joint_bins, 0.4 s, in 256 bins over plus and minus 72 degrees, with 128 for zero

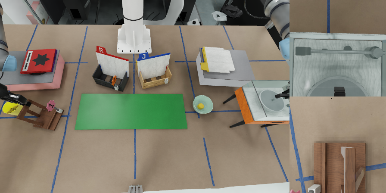R joints 70 -81 87 -62 140 52, 570 -550 143, 6 24 -97, -22 -94 -25, 25. L joints -85 -112 -90 -75 -135 -96, 630 671 297, 0 1 -100, 100 -4 0, 23. Camera 853 14 801, -42 6 -91, 5 100 4

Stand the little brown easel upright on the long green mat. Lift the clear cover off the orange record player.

130 128 133 121 129 126 1 127 127 127 132 128 130 0
